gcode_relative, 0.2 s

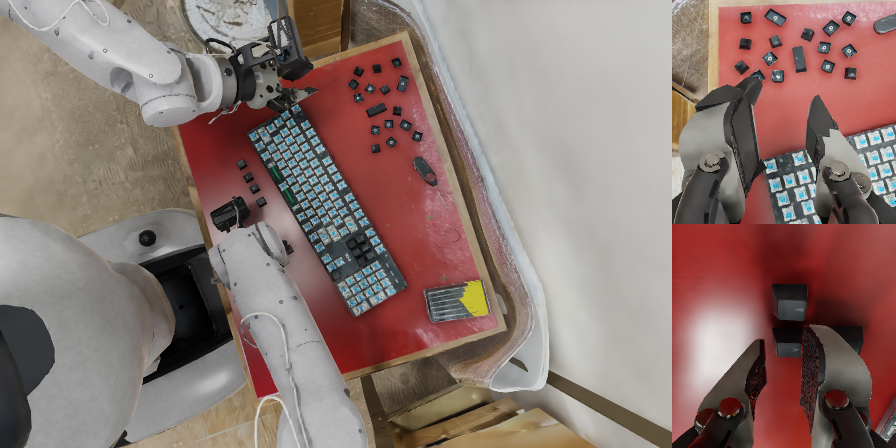R 268 13 19, 1 0 -100, 99 13 1, 19. L 460 248 212, 82 -11 -57, -12 -99 1, 23. Camera 383 -48 1068, 3 7 -100, 92 -40 0

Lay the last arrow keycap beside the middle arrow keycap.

T1 G91 G1 X12.0 Y-8.7 Z24.9 A0.1 B0.0 C0.1 S18.7
T2 G91 G1 X0.0 Y0.0 Z0.0 A0.0 B0.0 C0.0 S22.6
